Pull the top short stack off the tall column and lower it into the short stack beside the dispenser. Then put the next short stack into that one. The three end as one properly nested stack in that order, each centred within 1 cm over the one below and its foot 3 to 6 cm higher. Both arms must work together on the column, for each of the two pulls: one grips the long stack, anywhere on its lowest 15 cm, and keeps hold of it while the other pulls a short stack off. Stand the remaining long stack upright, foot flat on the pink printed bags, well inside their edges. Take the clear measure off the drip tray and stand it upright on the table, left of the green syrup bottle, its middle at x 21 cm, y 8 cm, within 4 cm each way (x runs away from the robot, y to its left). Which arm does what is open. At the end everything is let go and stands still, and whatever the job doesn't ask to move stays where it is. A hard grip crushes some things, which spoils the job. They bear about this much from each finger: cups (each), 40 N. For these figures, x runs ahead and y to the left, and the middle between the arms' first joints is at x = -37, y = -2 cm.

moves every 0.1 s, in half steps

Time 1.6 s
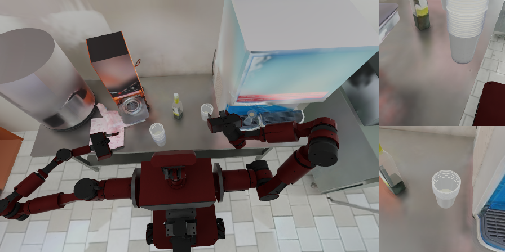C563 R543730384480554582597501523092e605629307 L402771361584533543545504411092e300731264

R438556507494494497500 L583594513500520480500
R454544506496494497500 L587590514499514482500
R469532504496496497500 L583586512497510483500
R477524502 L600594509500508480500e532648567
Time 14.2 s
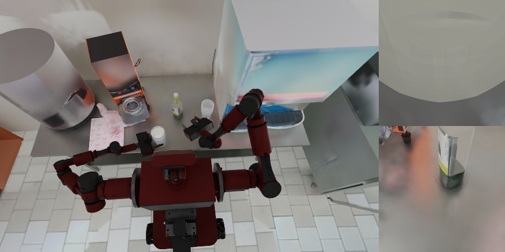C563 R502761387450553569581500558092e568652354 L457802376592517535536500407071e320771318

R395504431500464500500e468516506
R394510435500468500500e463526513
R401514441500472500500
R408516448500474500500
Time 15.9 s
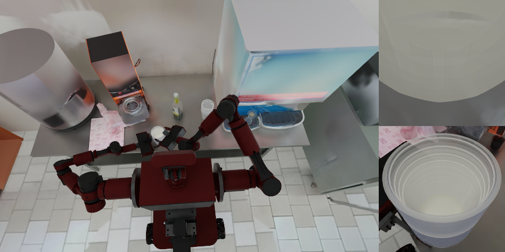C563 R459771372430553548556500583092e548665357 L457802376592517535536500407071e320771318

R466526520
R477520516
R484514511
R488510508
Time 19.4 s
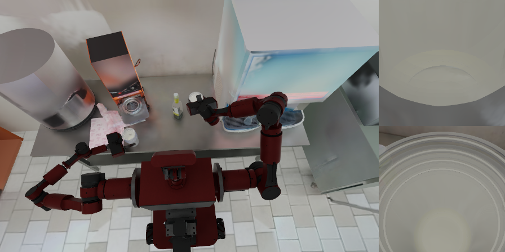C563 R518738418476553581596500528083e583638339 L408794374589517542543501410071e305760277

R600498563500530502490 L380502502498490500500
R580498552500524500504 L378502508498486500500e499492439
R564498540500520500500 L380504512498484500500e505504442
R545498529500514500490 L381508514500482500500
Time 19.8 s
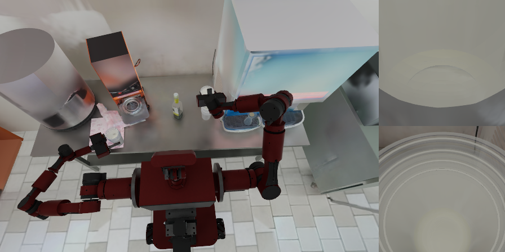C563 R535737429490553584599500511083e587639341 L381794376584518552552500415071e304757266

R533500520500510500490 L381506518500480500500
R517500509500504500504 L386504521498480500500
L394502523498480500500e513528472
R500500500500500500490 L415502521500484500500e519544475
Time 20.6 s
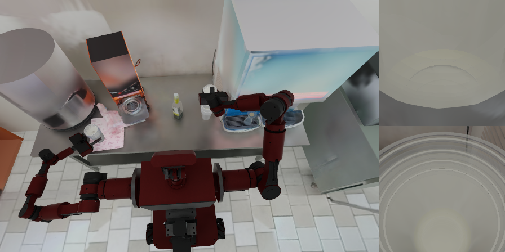C563 R538737431493553585600500508083e589640342 L347795383571518568569500428071e306760259

Le509522496
R500500500500500500504
hold
R500500500500500500490
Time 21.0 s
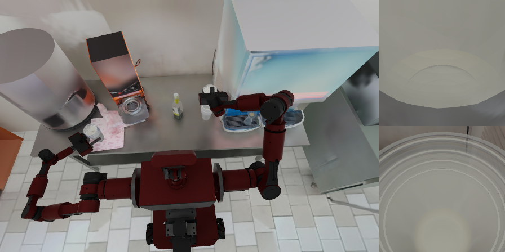C563 R538737431493553585600500508083e589640342 L347795383571518568570500428071e307762258

hold
R500500500500500500504
hold
R500500500500500500490
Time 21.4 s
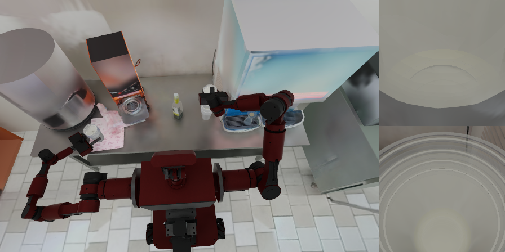C563 R538737431493553585600500508083e588640343 L347795383571518568570500428071e307763258

R500516502 L500510500
R498532502500502502504 L500520500
R498550500 L500522500
R500564500500500500490 L500522500
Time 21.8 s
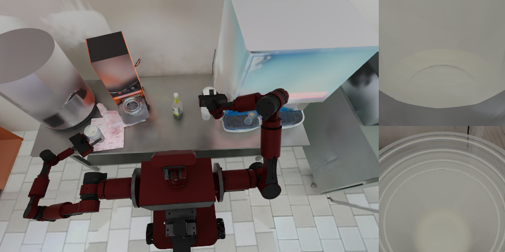C563 R537745431493553585600502507083e586644348 L347799383571518568570500428071e308765259

R500570500 L500516502e512524500
R500570500498498498504 L500512502e512522500
R498566500 L502510500
R498564498500500500490 L500508500
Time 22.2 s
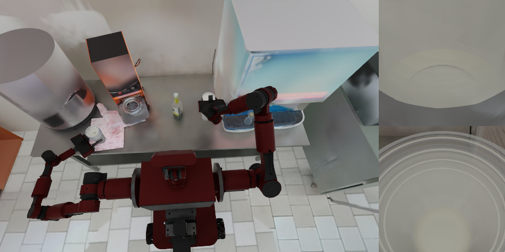C563 R537760431493553585600501507083e581652358 L347801383571518568569500428071e310768259

R500552498e494544544
R500540500500500500504e500536535
R500528500
R500520500500500500490
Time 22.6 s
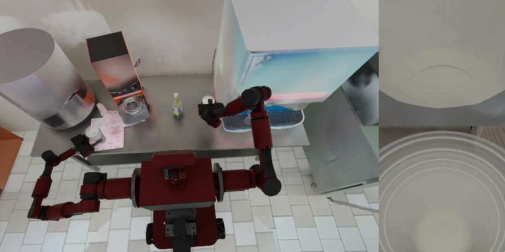C563 R538768431493553585600501507083e580659365 L347801383571517568569500428071e310768259

R500516500
R500510500500500500504
R500504500
R500502500500500500490
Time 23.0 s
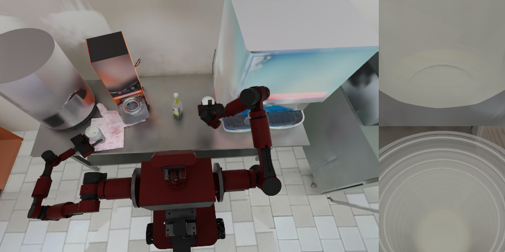C563 R537769431493553585600501507083e579661366 L347801383571517568569500428071e310768259

hold
R500500500500500500504
hold
R500500500500500500514 L500500500500500500522
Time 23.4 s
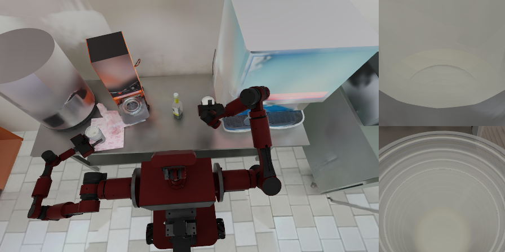C563 R537769431493553585600501507086e579661366 L347801383571517568569500428079e310768259

R500500500500500500510 L500500500498500500522
L502498500500500500505
hold
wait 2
R501494484 L486496487
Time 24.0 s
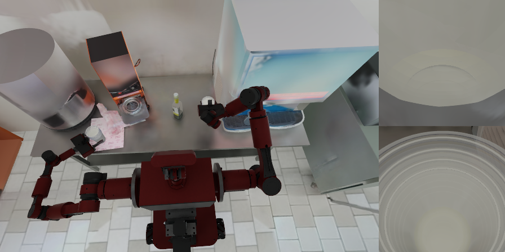C563 R538769430493553585600501507092e579660365 L347801383571517568569500428092e310768258

R504488466 L473494472
R507480442 L452484454
R506472424 L438472440
R529470412498494498500 L438452438
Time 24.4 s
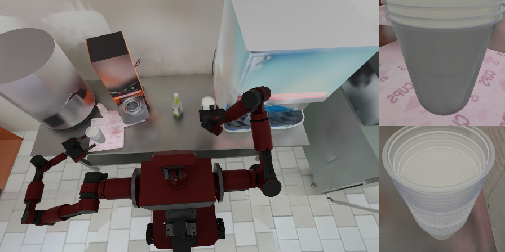C563 R540765416493553584600501508092e581655360 L336796372571517568569500428092e309762252

R552468408496488497500 L442432442e494458456
R581476426494480499500e610462466 L455438457e500476465
R602484444494474499500e660472463 L469452470
R614490456494480499500 L481466480
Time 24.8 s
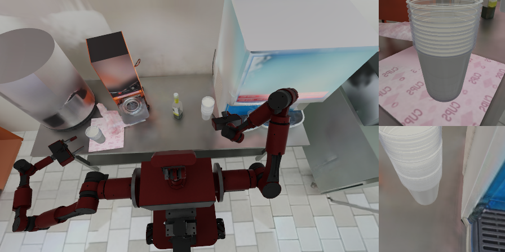C563 R558760401481557580597500524092e603647350 L327784364571517569570500428092e308755245

R617492463494486499500 L486476487
R619494471496492499495 L493488493e505508495
R622496480498496502495e665510392 Le507518497
R621500484498500502493e653520380
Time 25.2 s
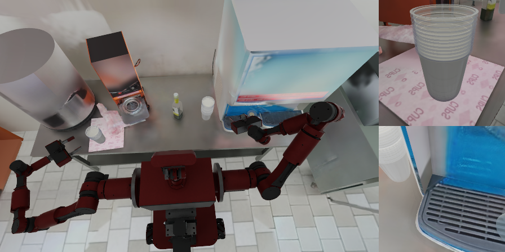C563 R584760395476560577595499530087e636646330 L325781363571518568570500428092e308755244

R622502488498506502494
R607502492498504502495
R599500492498502500495
R578500494e548518419
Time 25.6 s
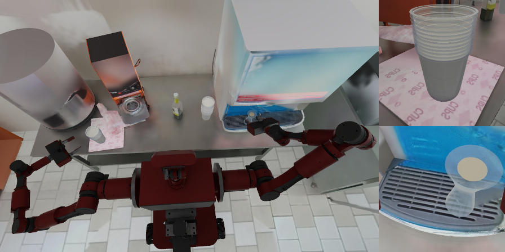C563 R607761393478561576596499529080e652648308 L325781363571518568570500428092e308755244

R560500497500504500500e535518442
R539500497
R527500497
R513500498 Le504510501
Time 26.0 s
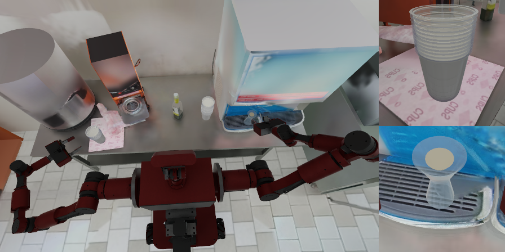C563 R615761392479562576596500527080e657651300 L325781363571518568570500428092e308755244

Le504510501
hold
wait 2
R496516511
R492532521
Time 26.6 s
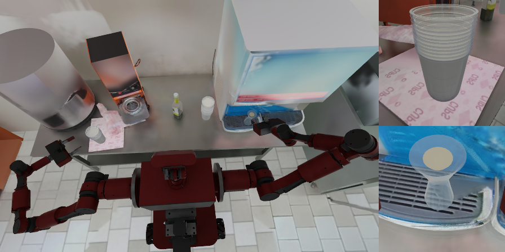C563 R615764394479561576596500527080e659653304 L325781363571518568570500428092e308756244

R487552534500500500495
R483568548500500500495
R483564546498502502495
R486552542498502502495
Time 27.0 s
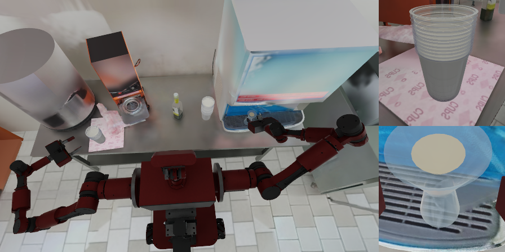C563 R611776404479561576596500526073e664665321 L326781363571518568570500428092e308756244

R490534533e512542545
R494524523e509530526
R497516516
R498510510
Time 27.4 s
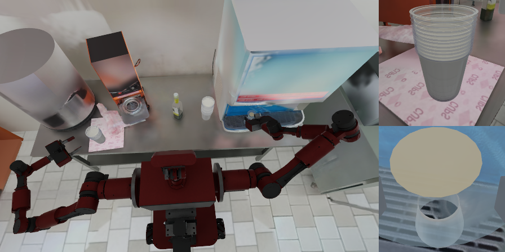C563 R610780408479562576596500526072e666671328 L325781363571518568570500428092e308756244

R497506506500500500493
R498502502500500500493
R500500500500500500487
R500500500500500500487
